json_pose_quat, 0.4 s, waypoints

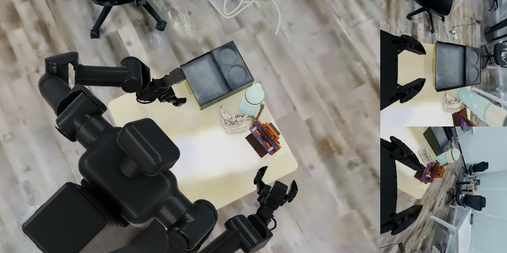R 373 -333 206, 79 21 -58, 27 -96 1, 105. L 362 189 86, 47 -16 -87, -33 -95 0, 80. Camera 9 -213 1981, 14 14 -98, 69 -72 0
{"right": {"position": [0.373, -0.333, 0.206], "rotation": [0.058, -0.879, -0.124, -0.456], "gripper": 0.105}, "left": {"position": [0.362, 0.189, 0.086], "rotation": [0.043, 0.953, -0.160, 0.253], "gripper": 0.080}}

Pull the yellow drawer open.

{"left": {"position": [0.353, 0.197, 0.069], "rotation": [0.043, 0.955, -0.161, 0.247]}}
